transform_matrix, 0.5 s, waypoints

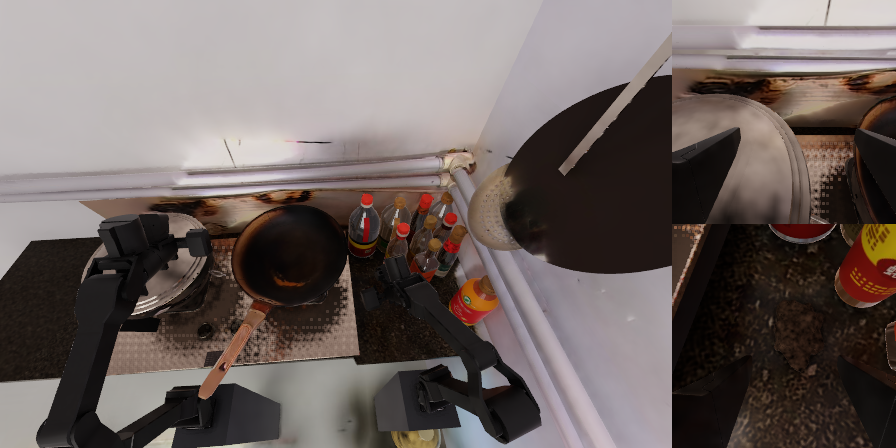R 291 -229 82, 48 13 -87, 26 -97 0, 64. L 357 307 357, 87 0 -49, 0 -100 0, 86. Camera -60 -62 885, 62 -3 -79, -6 -100 -2
right matrix: 0.837 0.260 0.482 0.291 0.226 -0.966 0.129 -0.229 0.499 0.001 -0.866 0.082; gripper: 0.064
left matrix: 0.489 -0.001 0.872 0.357 -0.004 -1.000 0.001 0.307 0.872 -0.004 -0.489 0.357; gripper: 0.086

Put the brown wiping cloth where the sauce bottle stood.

right matrix: 0.838 0.260 0.479 0.280 0.225 -0.966 0.131 -0.230 0.497 -0.002 -0.868 0.097; gripper: 0.065
